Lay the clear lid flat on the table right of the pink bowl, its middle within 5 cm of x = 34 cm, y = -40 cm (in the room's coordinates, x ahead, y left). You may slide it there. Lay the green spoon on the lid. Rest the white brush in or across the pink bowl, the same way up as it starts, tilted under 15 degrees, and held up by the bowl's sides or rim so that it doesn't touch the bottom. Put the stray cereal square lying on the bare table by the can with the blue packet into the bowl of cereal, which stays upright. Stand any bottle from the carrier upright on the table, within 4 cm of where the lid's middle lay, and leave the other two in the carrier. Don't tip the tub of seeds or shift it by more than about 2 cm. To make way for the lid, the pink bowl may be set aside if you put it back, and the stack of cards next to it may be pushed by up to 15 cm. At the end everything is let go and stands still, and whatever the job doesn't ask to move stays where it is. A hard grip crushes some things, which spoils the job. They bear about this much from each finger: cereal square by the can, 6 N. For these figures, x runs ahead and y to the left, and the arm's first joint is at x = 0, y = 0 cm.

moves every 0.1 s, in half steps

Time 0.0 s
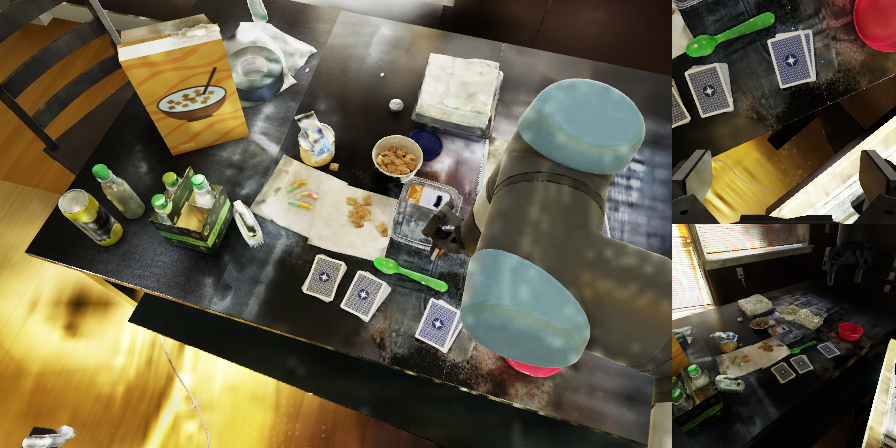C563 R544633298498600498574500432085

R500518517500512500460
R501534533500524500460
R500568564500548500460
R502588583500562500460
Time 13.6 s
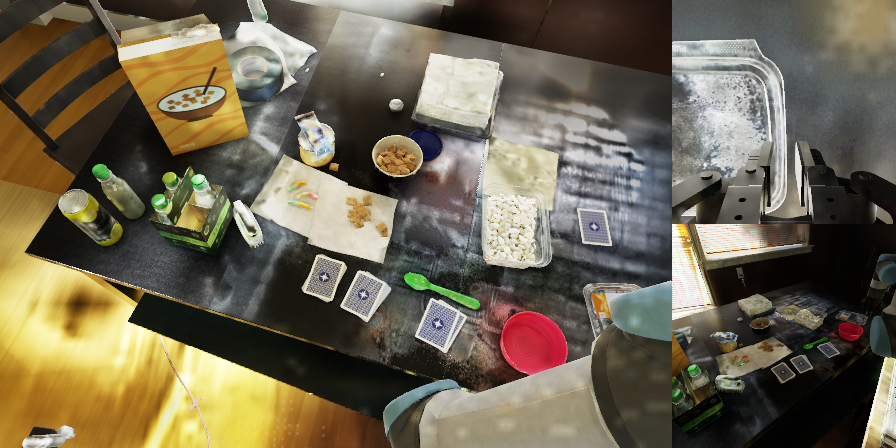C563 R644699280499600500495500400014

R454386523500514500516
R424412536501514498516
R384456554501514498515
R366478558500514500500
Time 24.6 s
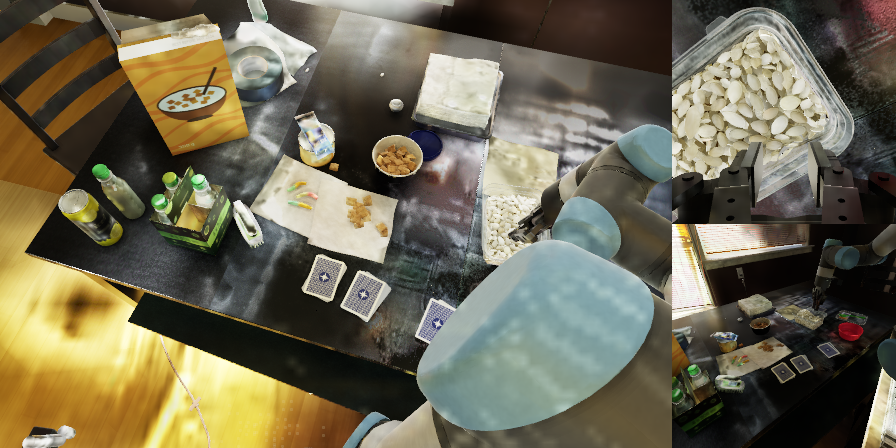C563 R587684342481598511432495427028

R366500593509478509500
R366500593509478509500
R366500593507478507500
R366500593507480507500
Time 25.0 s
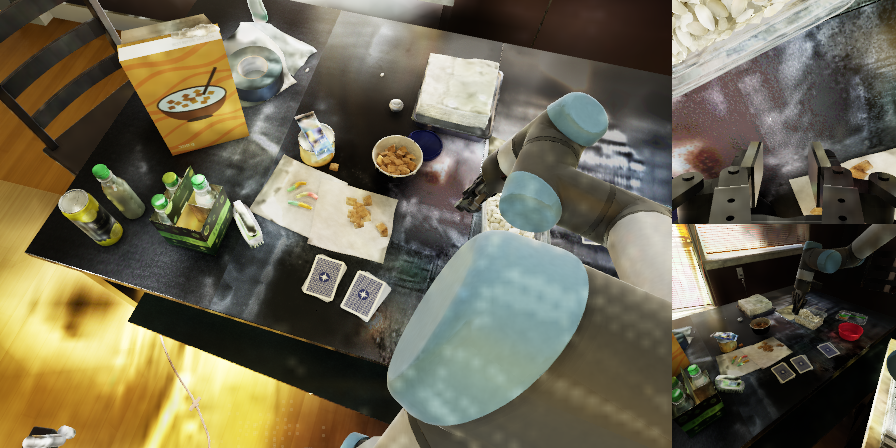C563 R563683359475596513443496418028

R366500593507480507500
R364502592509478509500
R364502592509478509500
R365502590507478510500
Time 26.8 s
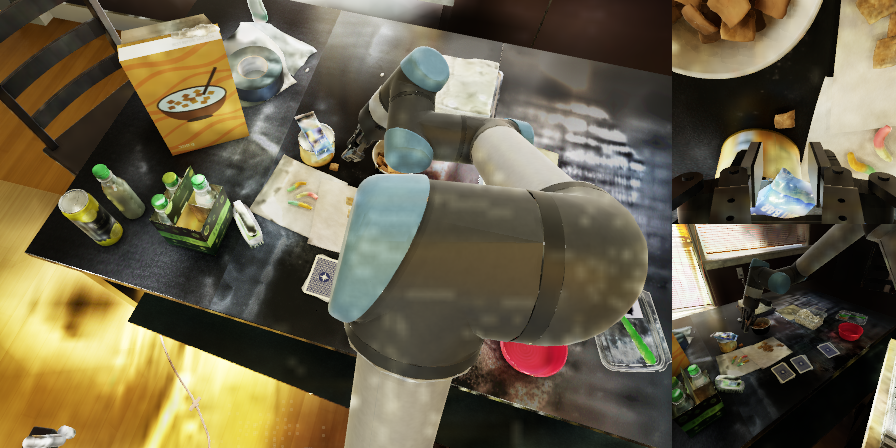C563 R510692394461591514465500406028

hold
hold
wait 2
R486520505
R475538511500498500500
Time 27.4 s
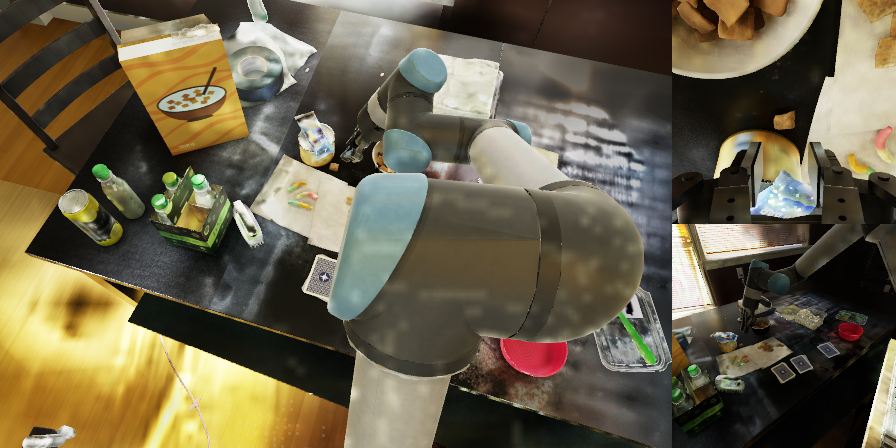C563 R508694394461591514466500406028

R469552512
R475550511
R477550508
R479550509
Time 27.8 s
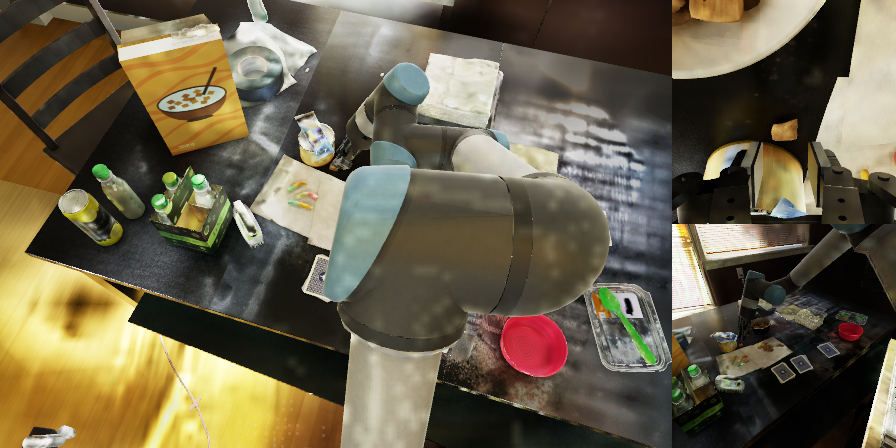C563 R503704396461591514466500406028

R483542507
R485534507
R492518504
R496508502
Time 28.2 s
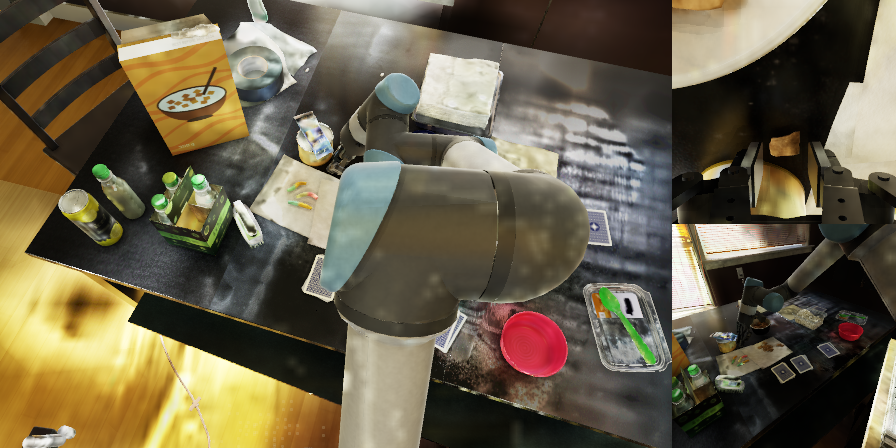C563 R501709397461591514466500406028

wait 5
R500502500
hold
hold
R500502500
R497502500
hold
R499502502
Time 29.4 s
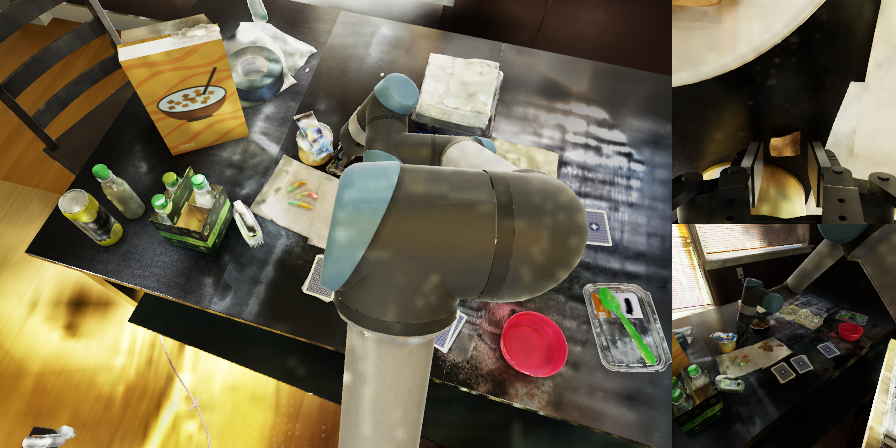C563 R501710397461591514466500406028

hold
R500502500
hold
R500502500
hold
R498502499
R498502499
hold
R498504499
hold
hold
R500500500
hold
hold
hold
R500498500
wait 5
R500496500500500500489
R500496500500500500489
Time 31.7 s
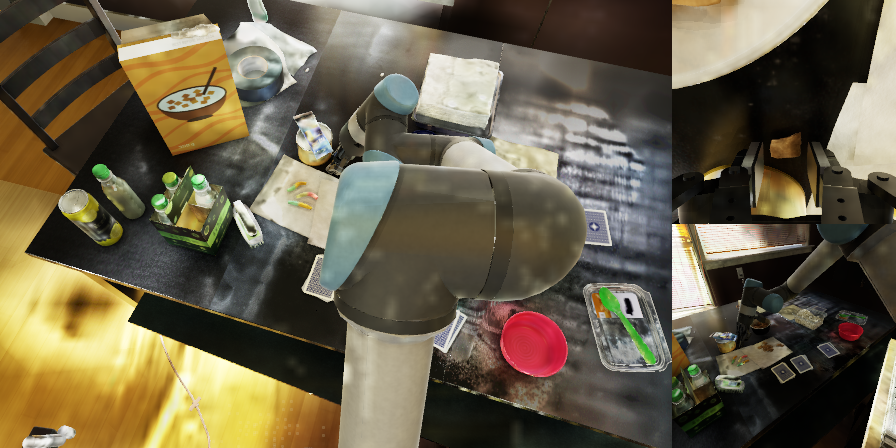C563 R501710397461591513466499406022

R500498500500500500489
hold
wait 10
R506488499
R510476497
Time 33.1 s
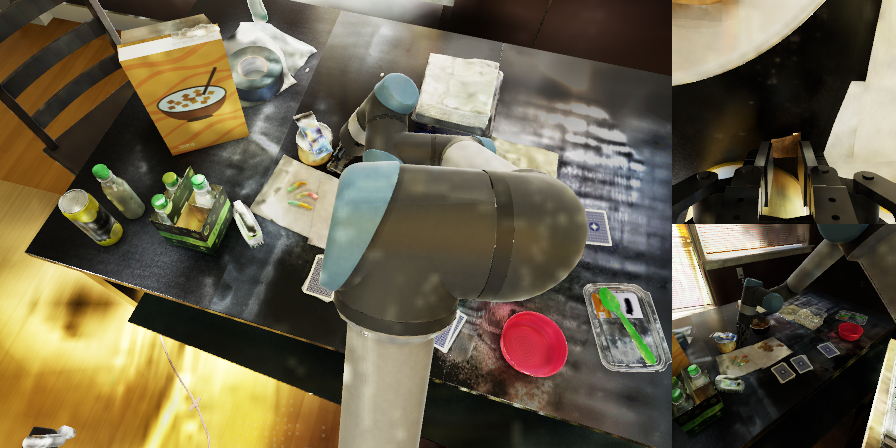C563 R501709397461591514466500406017

R520450492
R530432490
R542410486
R549402484
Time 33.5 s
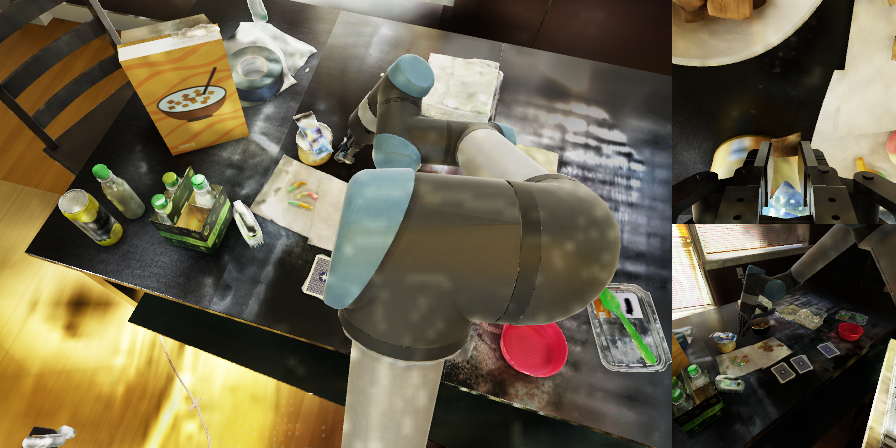C563 R506695396461591514467500406017

R574418487497500490500
R593438491495500484500
R608472497490500473500
R612488499490502470500
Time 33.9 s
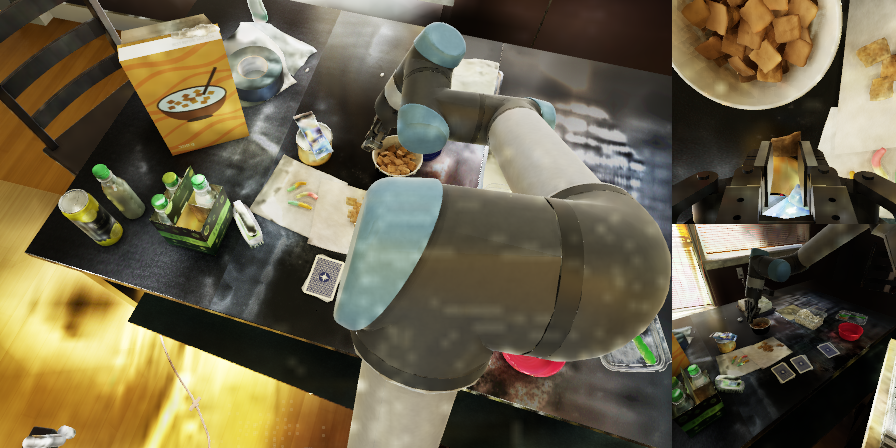C563 R522685394472595510467500406017

R595512502491502471500
R576526501494502478500
R546544501495500489500
R530552502
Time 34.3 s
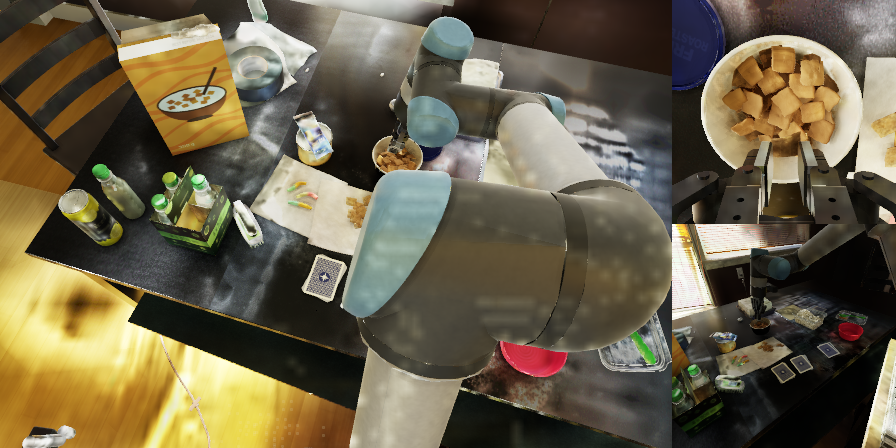C563 R534689394484598507466501406017

R513552502
R507546500
R504530498
R504518498
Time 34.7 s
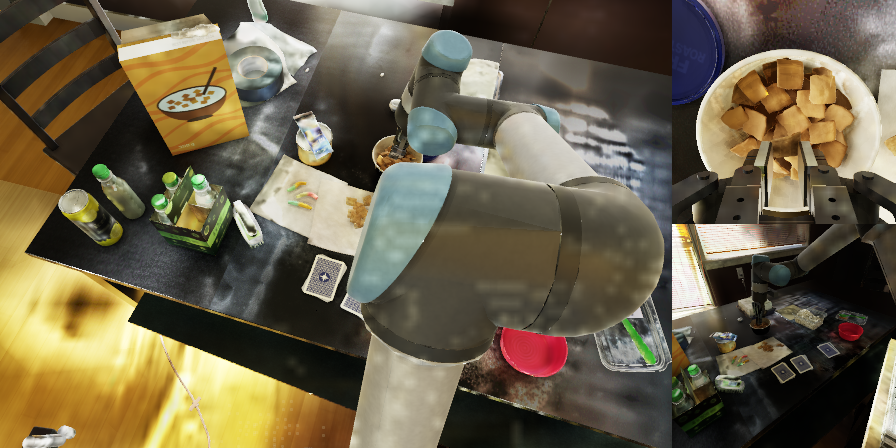C563 R535694395484598507466501406017

R504512495
R504512495
R502510497
R504508498
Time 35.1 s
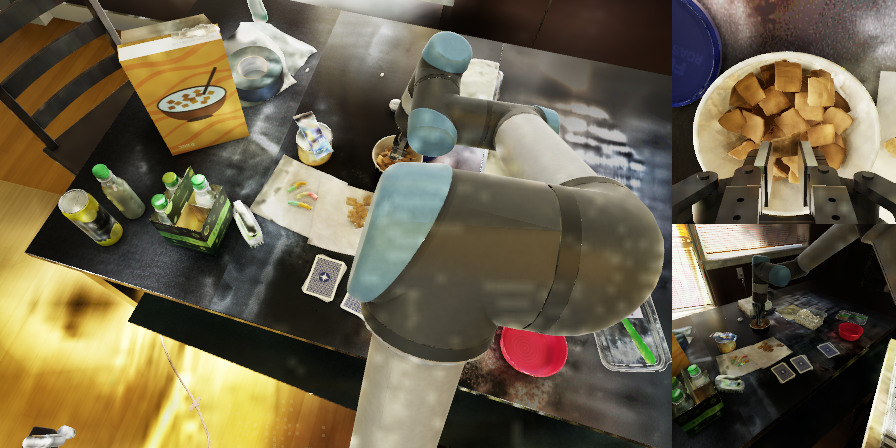C563 R536695395484598506466501406017

R503506500
R501504498
hold
hold
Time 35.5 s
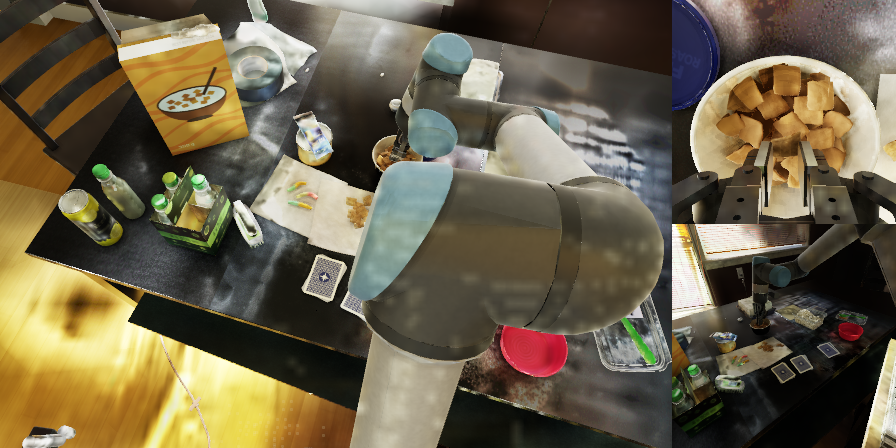C563 R536696394484598506466500406017

hold
hold
R500500500500500500511
R500500500500500500511
R500500500500500500511
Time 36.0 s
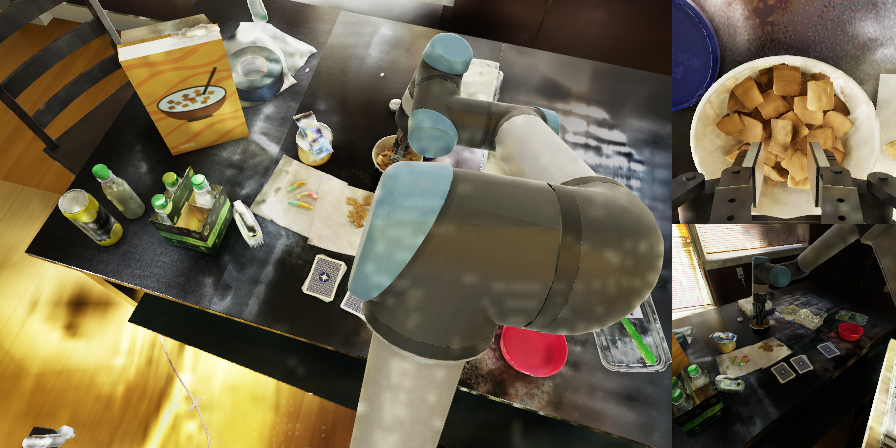C563 R536696394484598506466500406027

hold
hold
hold
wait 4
R500476500
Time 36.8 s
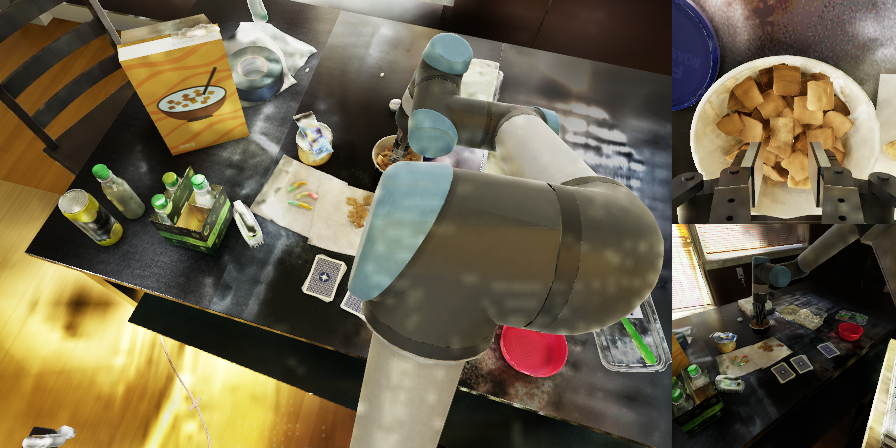C563 R536696394484598506466500406028

R500450500500498497500
R488414496499498494527
R477394494499498494527
R435404480499498494526
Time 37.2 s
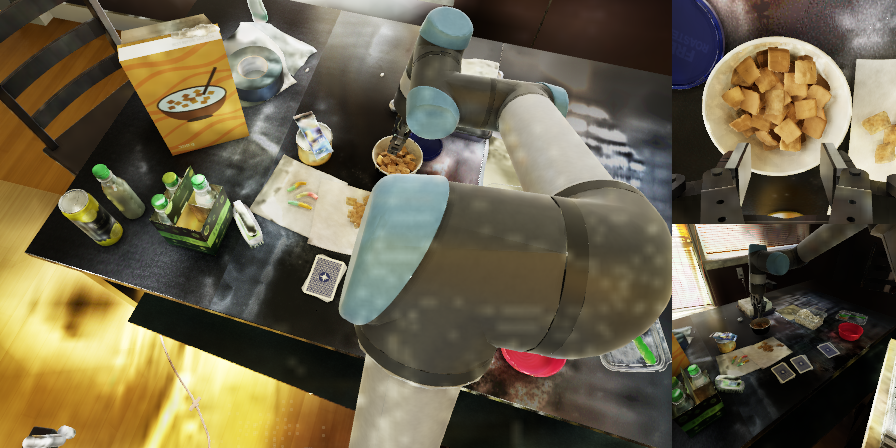C563 R533682393486599504467499406047

R402424471499496494513
R369446459500494493500
R361452456500496493500
R356458453499496492500
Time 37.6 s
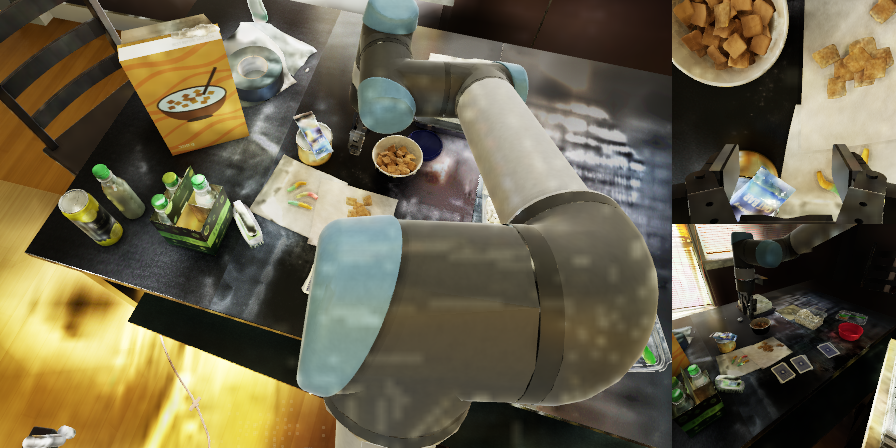C563 R511673386490599503469500405055

R356458453499496492500
R358458451499496492500
R358458451500496493500
R356456453499496492500
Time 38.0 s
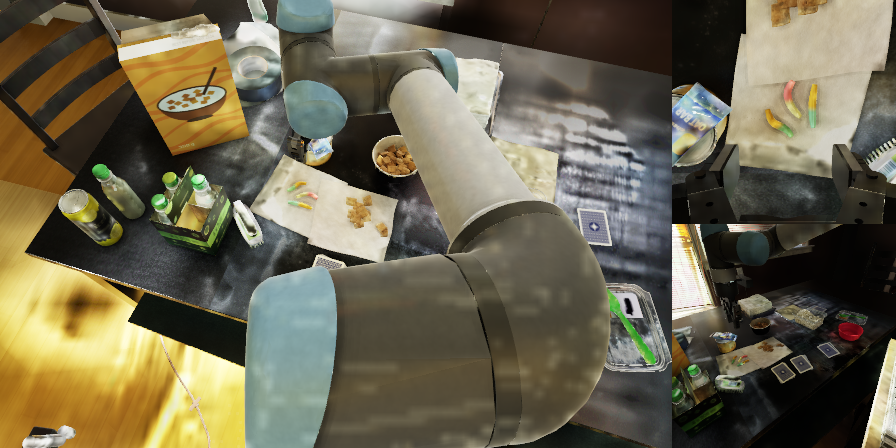C563 R485667377495600501471500404055

R356456453499496492500
R357462455500496493500
R360474455499496494500
R372490459
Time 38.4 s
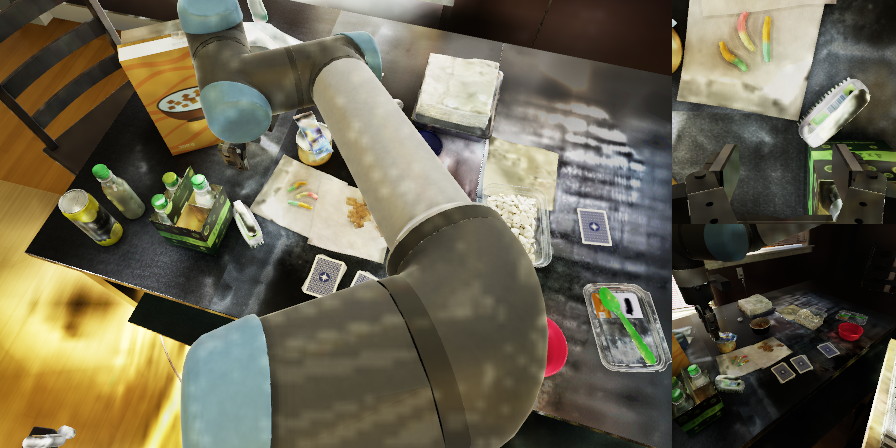C563 R459662369499600500474500404055

R385502461
R409514469
R422518475
R443518483
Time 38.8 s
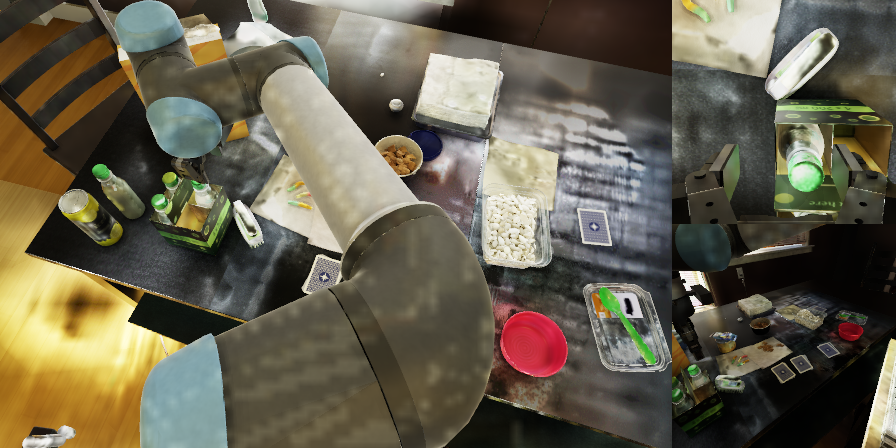C563 R443664363500600500474500403055

R455514487
R477506494
R490500497
hold
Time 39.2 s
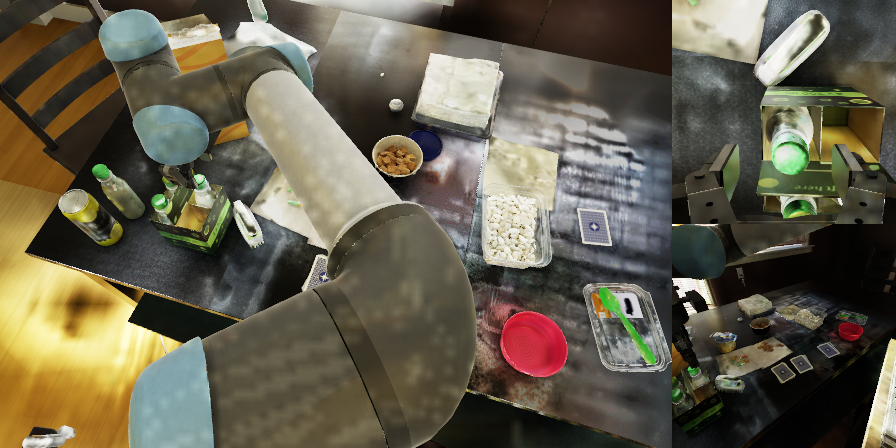C563 R439665362500600500474500403055

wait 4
R491514499
R485530497
R486544495
R495548496
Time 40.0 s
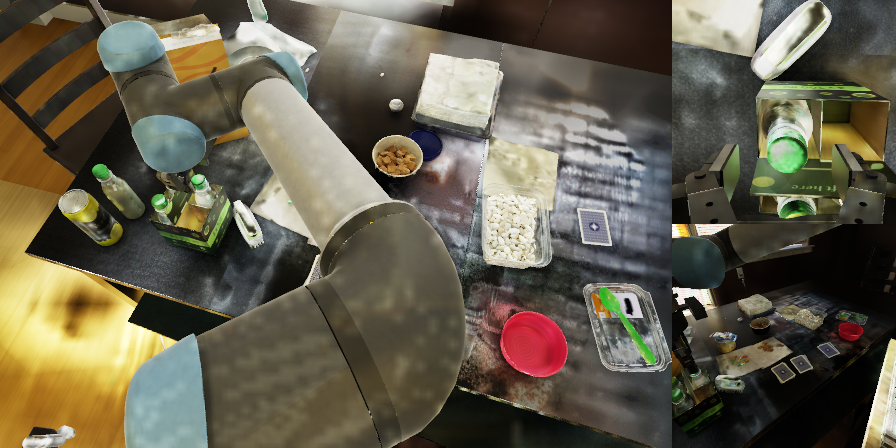C563 R437670362500600501474500403055

R500544497
R501538498
R501522498
R501512498
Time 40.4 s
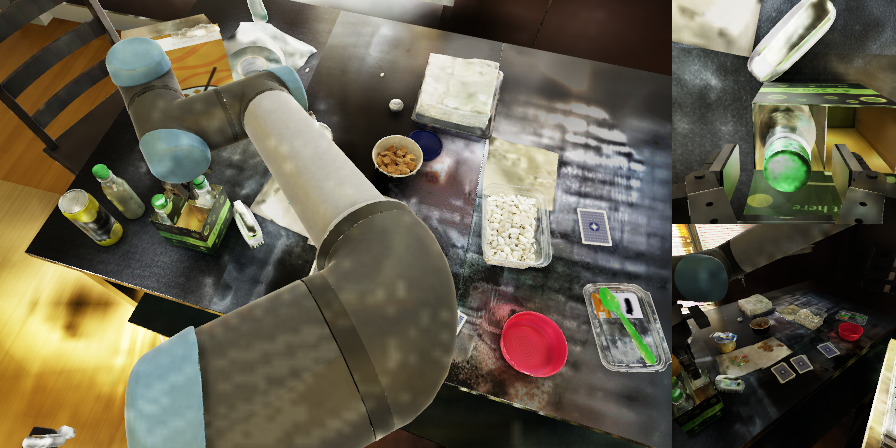C563 R437675362500600501474500403055

R502504497
R501502498
R501502498498500499460
R501500498500500500460
